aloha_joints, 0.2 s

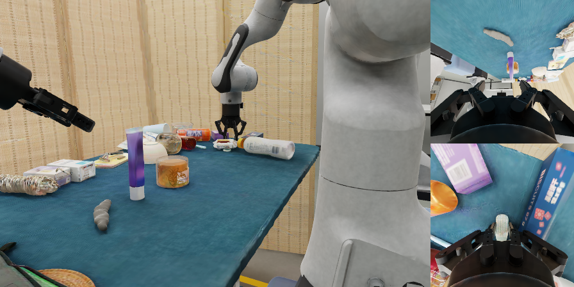R joints -16 37 -9 -110 10 146 -6, 565 -513 19, 0 0 -100, -94 -34 0, 31. L joints 15 22 10 -113 -41 89 -76, 475 293 193, -23 -79 -56, 96 -28 0, 85. Camera -22 675 270, 48 -86 -20, -87 -49 0
[0.270, 0.384, 0.172, -1.969, -0.724, 1.549, -1.323, 1.00, -0.284, 0.653, -0.155, -1.912, 0.168, 2.550, -0.106, 0.36]

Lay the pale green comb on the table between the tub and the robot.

[0.270, 0.384, 0.172, -1.969, -0.724, 1.549, -1.323, 1.00, -0.277, 0.646, -0.156, -1.911, 0.164, 2.542, -0.096, 0.21]
